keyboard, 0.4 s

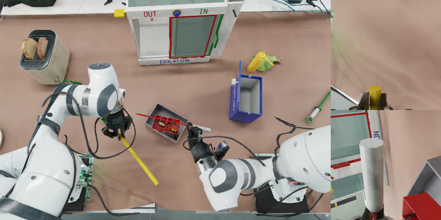R 91 835 218, -28 37 88, -13 90 -42, 6. L -203 843 175, 2 89 -46, 78 28 57, 13. Camera 1037, -1 94 33, 100 1 0

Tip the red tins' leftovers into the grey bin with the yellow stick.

R> x6 L> a25 f9 w15 k3 q14 j8 x13
